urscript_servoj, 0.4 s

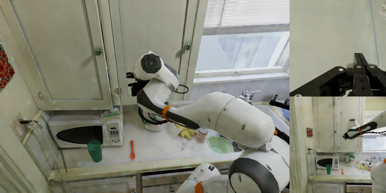R joints 7 -39 -11 -132 -38 141 42, 521 -104 588, 71 -35 -61, 45 90 1, 0. Camera -132 365 1077, 62 -49 -61, -62 -78 0
servoj([0.1241, -0.6726, -0.1878, -2.3058, -0.6675, 2.4606, 0.7341])
rq_move(254)

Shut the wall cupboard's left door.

servoj([0.1257, -0.6078, -0.0799, -2.2453, -0.6666, 2.3997, 0.8324])
rq_move(255)
